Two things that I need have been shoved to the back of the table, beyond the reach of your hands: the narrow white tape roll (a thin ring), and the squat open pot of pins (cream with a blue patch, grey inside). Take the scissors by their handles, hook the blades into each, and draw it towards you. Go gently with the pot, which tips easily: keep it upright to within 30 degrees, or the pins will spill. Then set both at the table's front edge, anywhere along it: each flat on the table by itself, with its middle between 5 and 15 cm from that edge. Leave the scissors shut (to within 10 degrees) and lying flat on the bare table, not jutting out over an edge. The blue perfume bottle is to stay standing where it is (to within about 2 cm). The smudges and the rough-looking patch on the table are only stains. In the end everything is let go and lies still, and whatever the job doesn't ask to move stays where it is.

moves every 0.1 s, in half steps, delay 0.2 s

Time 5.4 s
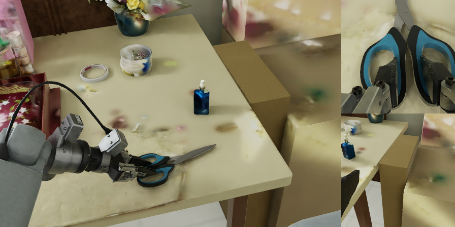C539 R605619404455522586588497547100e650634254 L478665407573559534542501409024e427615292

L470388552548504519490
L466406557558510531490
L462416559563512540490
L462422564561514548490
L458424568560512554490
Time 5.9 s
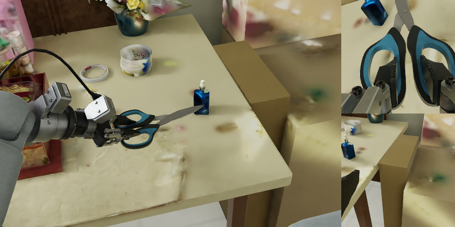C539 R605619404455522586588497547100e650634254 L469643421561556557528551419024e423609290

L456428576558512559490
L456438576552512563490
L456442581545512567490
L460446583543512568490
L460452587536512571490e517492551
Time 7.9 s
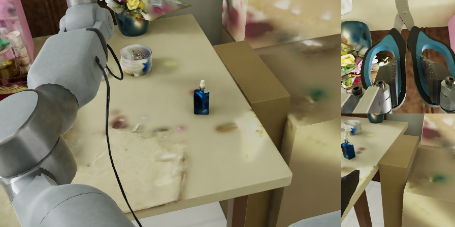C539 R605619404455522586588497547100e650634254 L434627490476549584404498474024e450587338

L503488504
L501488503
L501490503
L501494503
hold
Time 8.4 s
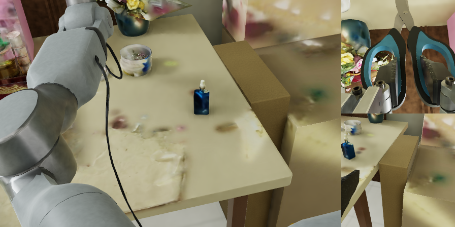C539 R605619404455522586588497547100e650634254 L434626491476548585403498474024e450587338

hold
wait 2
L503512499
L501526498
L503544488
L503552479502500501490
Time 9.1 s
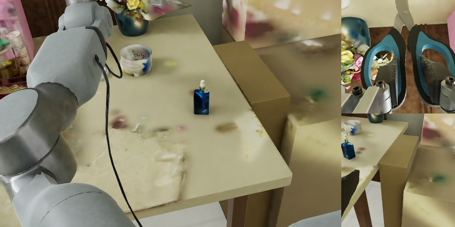C539 R605619404455522586588497547100e650634254 L435628491476547585403499474024e448589336

L505538467
L507524459
L515504456
L518502453
L518504440498502499490
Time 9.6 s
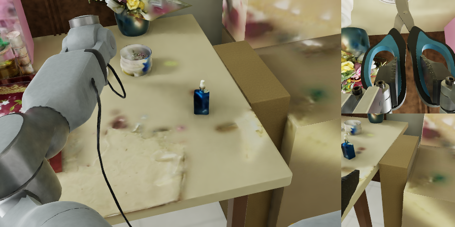C539 R605619404455522586588497547100e650634254 L435633482475546585404498473024e441593329

L521504430
L523502416496502498490
L529502403495502497490
L530500397495502497490
L531500395
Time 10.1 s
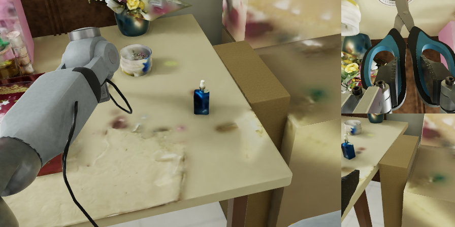C539 R605619404455522586588497547100e650634254 L439633462475549584404499473024e430596314

L532500393496504498490
L530502392
L530498392496502500490
L530502392
L532500393496504498490
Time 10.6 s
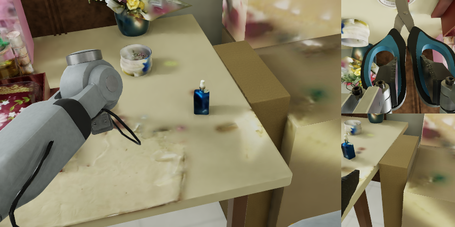C539 R605619404455522586588497547100e650634254 L444632436476551582404499473024e420595296

L528502391495502497490
L526498392
L528498391
L527502391
L528504391
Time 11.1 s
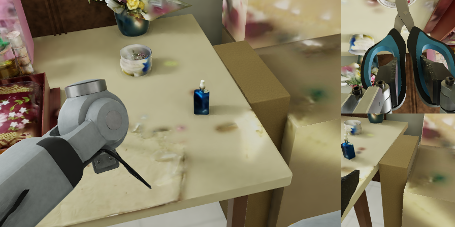C539 R605619404455522586588497547100e650634254 L450631409477553582404499473024e414591277

L528504391e493476419
L528506391e496470418
L525504403
L522504415
L515504438
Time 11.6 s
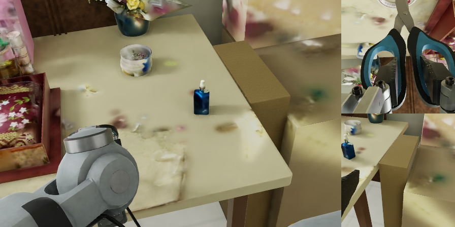C539 R605619404455522586588497547100e650634254 L455631386477553582404499473024e412584261

L510506456
L506488483497502501490
L504470502
L500440545500502500490
L503424575500504500490
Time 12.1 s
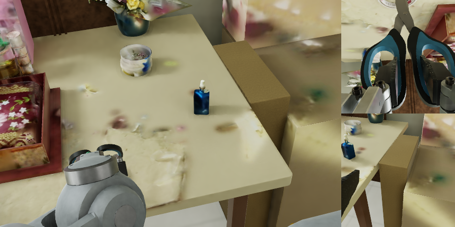C539 R605619404455522586588497547100e650634254 L457628379478555580403499475024e412581259

L499420611502506501490
L498430628502506501490
L496446636501506498490e519554625
L497456639499506497490e526540624
L497468639499504497490
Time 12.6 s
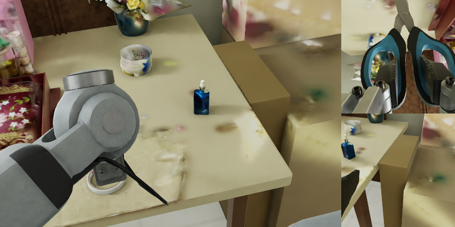C539 R605619404455522586588497547100e650634254 L459614404483556581402498481024e414588278

L498472641498504499490
L499482640
L496486640498502499490e539468603
L499494640496506500490e540454595
L491494638
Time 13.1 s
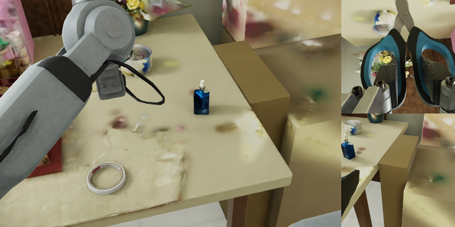C539 R605619404455522586588497547100e650634254 L462608439489557581401500487024e424591307

L492496639497502501490
L495504638496504498490e567446591
L491508638496502500490e579432590
L483506639496500503490
L487512627
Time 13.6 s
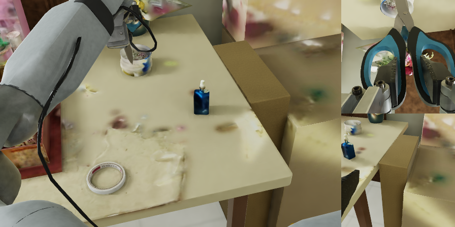C539 R605619404455522586588497547100e650634254 L464607478495559581400499494024e445579333

L482518614497498501490
L478518581e637456567
L470512552499494502490
L464504524500492504490
L470502503499492502490e543496512
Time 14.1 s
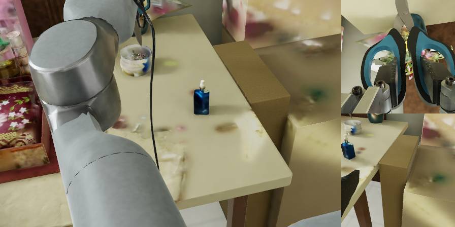C539 R605619404455522586588497547100e650634254 L466610500497559580400500497024e470569350

L479500498
L492500498
hold
hold
hold
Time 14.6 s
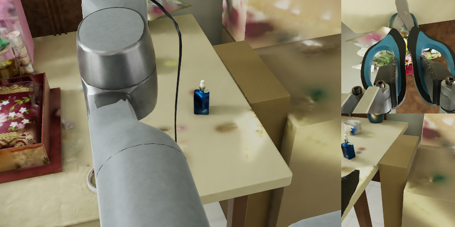C539 R605619404455522586588497547100e650634254 L463610501495560580400499494024e478568352

hold
L498514499
L499526497
L504546493500498500490
L512556490502496501490
L521558484503496499490
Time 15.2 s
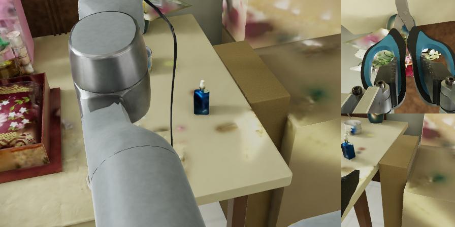C539 R605619404455522586588497547100e650634254 L461615500492559580400498491024e473572350

L528554478503494499490
L526536475
L528520474
L518504473e460496481
L515502474498500499490e466488483
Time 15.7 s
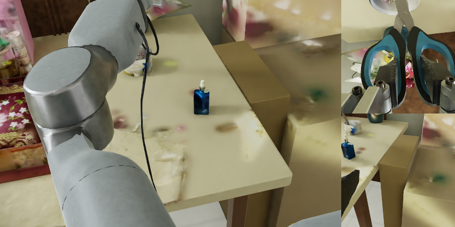C539 R605619404455522586588497547100e650634254 L465624494489558581401499487024e461577346

L510498474495502502490
L513494478494502499490
L510494476492502498490
L512494475490502497490
L511492472489502499490e489468495
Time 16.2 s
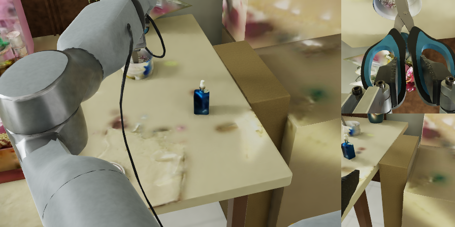C539 R605619404455522586588497547100e650634254 L466624488489562578401499487024e455575343

L510490469487502498490e489460495
L506490465486504502490
L507492463487504500490
L513494460485504499490
L517492457483504498490e493442492
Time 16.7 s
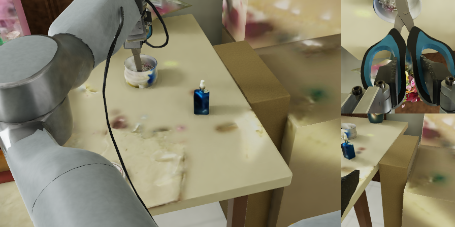C539 R605619404455522586588497547100e650634254 L469622479492572569401499490024e453565341

L518490453481506497490e503404490
L505490449480506504490
L503494435486504506490
L506496425492506507490
L517502415497508501490
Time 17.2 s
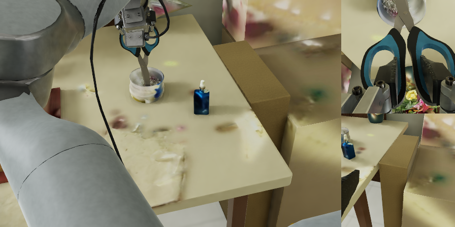C539 R605619404455522586588497547100e650634254 L473620467496581559400500493024e451552337

L525502412500508500490e449458444
L531502408498508499490e458456444
L527502409496508503490
L522502410499506502490
L526504410500506500490
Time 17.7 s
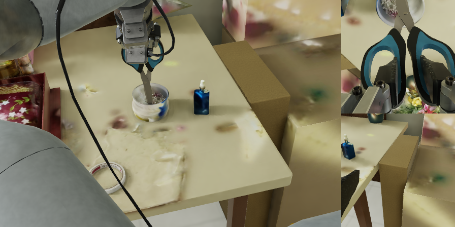C539 R605619404455522586588497547100e650634254 L477620446498582558400499498024e440543324

L527504409498508499490
L527502409498508499490
L525502412e473480447
L526502410500506500490e476482448
L524502409499506502490
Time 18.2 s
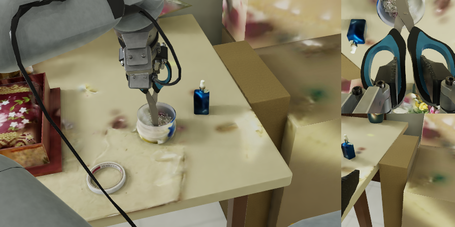C539 R605619404455522586588497547100e650634254 L482620422501582558400500502024e430539310

L522502410
L523502416
L521502421
L518502440
L514502458
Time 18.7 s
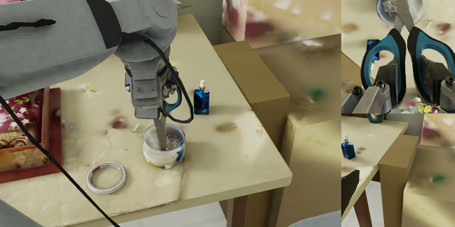C539 R605619404455522586588497547100e650634254 L487620402502582558400499504024e425538299

L506502478
L503502490
hold
hold
hold
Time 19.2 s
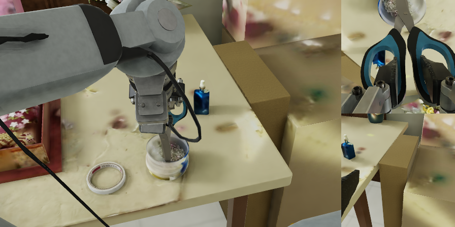C539 R605619404455522586588497547100e650634254 L488619398502582557400499504024e424537296

L498484504
L498466508
L496440518
L496428522
L491438527505488489490
L488456525506476478490
L478476523506458465490
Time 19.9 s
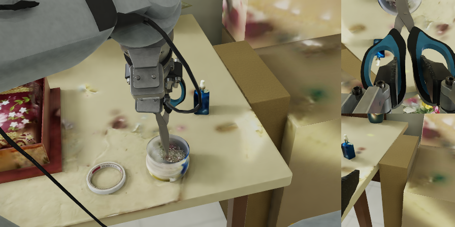C539 R605619404455522586588497547100e650634254 L487608402503582558400503501024e424535294

L473484527507446454490
L469496527508442448490
L467506526507440445490e470556483
L467514526506440443490e471562486
L468518529505440440490
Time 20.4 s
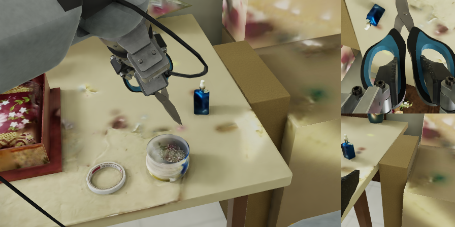C539 R605619404455522586588497547100e650634254 L481604408506576565420543458024e420541290

L465524530504440442490
L461528530504442442490
L461534530504442442490
L458538531504440442490
L461542530506440443490e487568498
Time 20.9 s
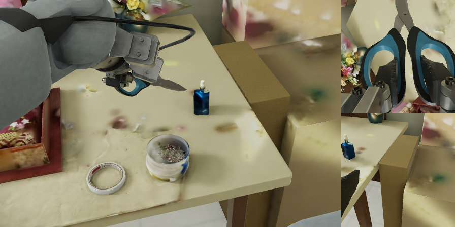C539 R605619404455522586588497547100e650634254 L472610416508568573485573433024e415554287

L459546529506442443490e490574497
L463550526507442441490
L460552527508440442490
L462558524508442442490
L462562524508442444490
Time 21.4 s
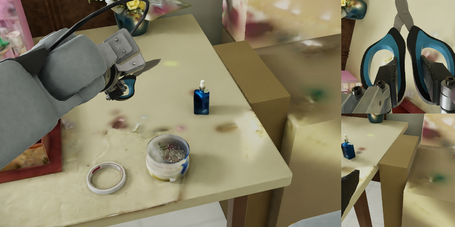C539 R605619404455522586588497547100e650634254 L462621424500559581565561455024e414570287

L468566524508442444490
L473564524508442442490
L471574524509446444490
L466580524509448449490
L467594522506460461490
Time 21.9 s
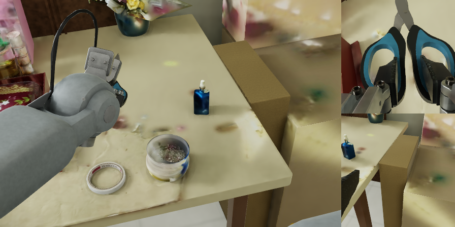C539 R605619404455522586588497547100e650634254 L454634430488555582597523498024e415581291

L470598521502472472490
L471608515500484487490
L475610515499494497490
L484600506
L488582501e515544505
